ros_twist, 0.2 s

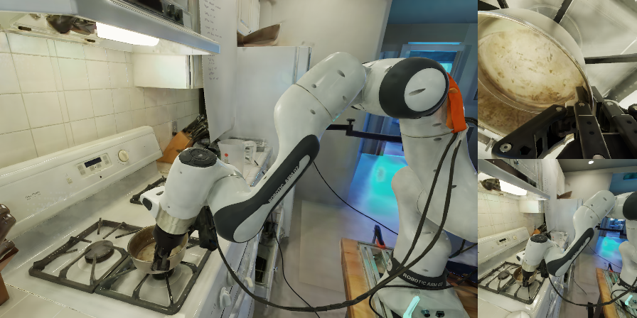R 649 249 58, 38 -3 -92, -51 83 -24, 4. Camera 322 636 520, 28 -90 -33, -95 -31 4

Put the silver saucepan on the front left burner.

twist: {linear: {x: 0.000, y: 0.000, z: 0.000}, angular: {x: 0.00, y: -0.01, z: 0.00}}
gripper: {position: 0.000}
